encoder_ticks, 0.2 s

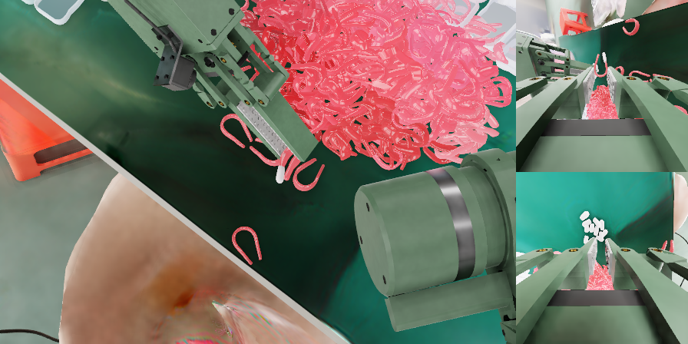R joints 157 -116 36 36 43 -81 -6, 528 -3 33, 14 24 -96, -85 52 1, 14. L joints -122 -85 118 -81 -62 81 143, 508 104 79, 0 -77 -64, -11 64 -77, 20. Camera 281 -43 762, 26 21 -94, 62 -78 0
3839,727,2456,2458,2538,1128,1978,14,659,1077,3390,1130,1341,2968,3672,20

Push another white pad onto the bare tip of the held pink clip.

3832,727,2453,2453,2536,1138,1975,13,659,1077,3390,1130,1341,2968,3672,14
